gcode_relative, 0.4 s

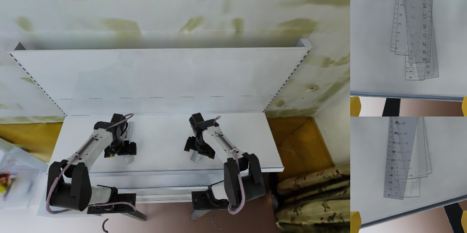R 205 -175 80, -2 -1 -100, -34 -94 1, 85. L 209 196 81, -1 0 -100, 7 -100 0, 86. Camera -124 -39 934, 54 -3 -84, -3 -100 1

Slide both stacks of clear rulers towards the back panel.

T1 G91 G1 X4.5 Y-1.3 Z-5.9 A0.0 B0.0 C0.0 S84.5
T2 G91 G1 X5.9 Y-1.0 Z-5.6 A0.0 B-0.1 C0.0 S84.9
